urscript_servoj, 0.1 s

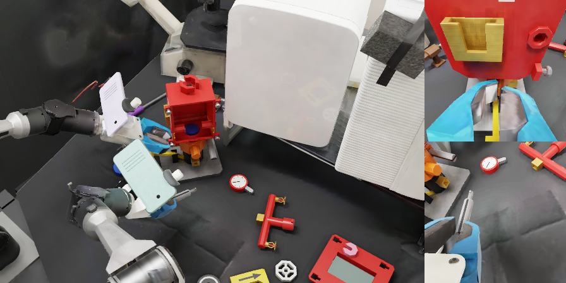R joints 73 89 -56 -51 64 -104, 293 -43 100, 69 -15 -71, -37 -92 -16, 14. L joints -7 90 -53 -76 30 -129, 441 63 99, 62 -60 -50, -70 -72 0, 9. Camera -191 -482 1119, 53 34 -78, 54 -84 0
servoj([1.2761, 1.5489, -0.9745, -0.8955, 1.1194, -1.8140]) # right
rq_move(229) # right
servoj([-0.1138, 1.5692, -0.9331, -1.3239, 0.5241, -2.2567]) # left
rq_move(237) # left

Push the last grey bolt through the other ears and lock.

servoj([1.2280, 1.4482, -1.0166, -0.7501, 1.1619, -1.7989]) # right
rq_move(255) # right
rq_move(255) # left
